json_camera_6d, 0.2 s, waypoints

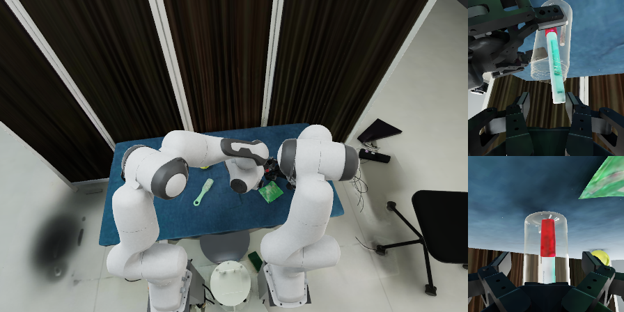R 175 55 1365, -66 -18 73, -63 66 -41, 85. L 158 9 1275, 43 -33 84, -89 -29 34, 44. Camera 1235, -2 -54 -84
{"right": {"position": [0.175, 0.055, 1.365], "rotation": [0.404, 0.732, 0.548, -0.629, 0.657, -0.414], "gripper": 0.085}, "left": {"position": [0.158, 0.009, 1.275], "rotation": [-0.131, 0.900, 0.416, -0.895, -0.288, 0.342], "gripper": 0.044}}

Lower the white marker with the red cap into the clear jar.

{"right": {"position": [0.175, 0.051, 1.360], "rotation": [0.401, 0.731, 0.552, -0.630, 0.658, -0.413], "gripper": 0.085}, "left": {"position": [0.158, 0.009, 1.275], "rotation": [-0.130, 0.901, 0.415, -0.895, -0.287, 0.342], "gripper": 0.044}}
